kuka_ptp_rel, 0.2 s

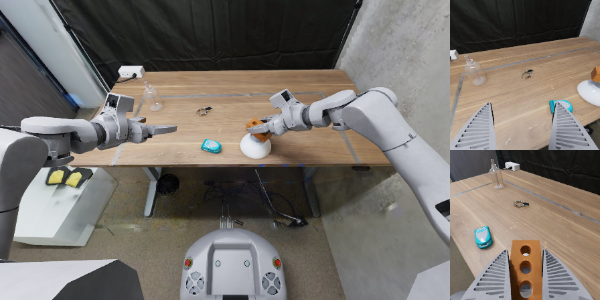R joints -38 -43 -19 -120 34 -63 19, 575 -94 119, 52 50 -70, 69 -72 0, 65. L joints 69 35 -24 -141 -42 72 -9, 518 270 191, 74 -27 -62, -34 -94 0, 119. Base. Head 0 53. Camera 53 25 658, 60 1 -80, 0 -100 -1

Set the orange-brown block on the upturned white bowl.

R: PTP_REL {A1 -0.32, A2 0.00, A3 -0.48, A4 0.77, A5 -0.14, A6 1.32, A7 0.04}
R: GRIP(55.0)
L: GRIP(120.0)
